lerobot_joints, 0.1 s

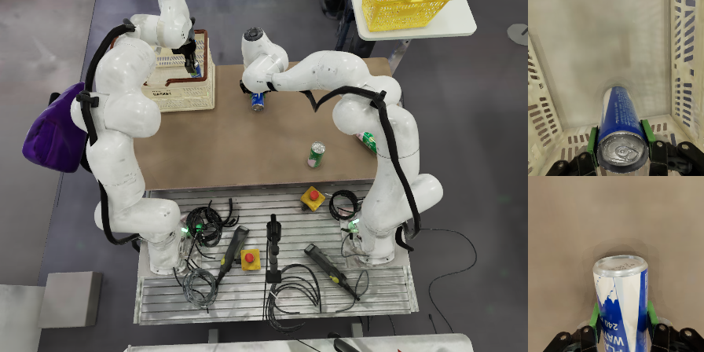R joints 22 39 20 -84 -15 121 48, 568 22 25, -1 -1 -100, -1 -100 1, 54. L joints -5 23 -7 -93 3 116 -101, 655 282 118, -1 -1 -100, 100 0 -1, 54. Camera -258 13 1177, 36 0 -93, -5 -100 -2
{"right_j1.pos": 21.6, "right_j2.pos": 38.9, "right_j3.pos": 19.7, "right_j4.pos": -84.4, "right_j5.pos": -14.7, "right_j6.pos": 121.4, "right_j7.pos": 48.5, "right_grip.pos": 61, "left_j1.pos": -4.9, "left_j2.pos": 23.2, "left_j3.pos": -6.9, "left_j4.pos": -92.8, "left_j5.pos": 2.9, "left_j6.pos": 115.6, "left_j7.pos": -101.4, "left_grip.pos": 61}

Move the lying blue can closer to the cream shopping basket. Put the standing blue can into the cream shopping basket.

{"right_j1.pos": 21.6, "right_j2.pos": 38.9, "right_j3.pos": 19.7, "right_j4.pos": -84.4, "right_j5.pos": -14.7, "right_j6.pos": 121.4, "right_j7.pos": 48.5, "right_grip.pos": 16, "left_j1.pos": -5.1, "left_j2.pos": 23.4, "left_j3.pos": -6.7, "left_j4.pos": -93.2, "left_j5.pos": 3.3, "left_j6.pos": 116.3, "left_j7.pos": -101.8, "left_grip.pos": 16}
